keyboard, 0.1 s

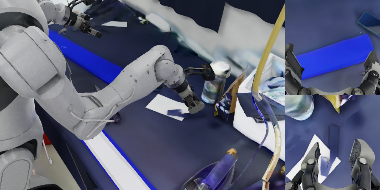R 208 799 927, 57 81 11, 17 2 -99, 61. L -191 673 1259, 70 58 42, 52 -1 -86, 121. Camera 865, 1 63 77, 100 -1 0

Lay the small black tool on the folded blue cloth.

R> d3 f4 w2 e1 j1 x11
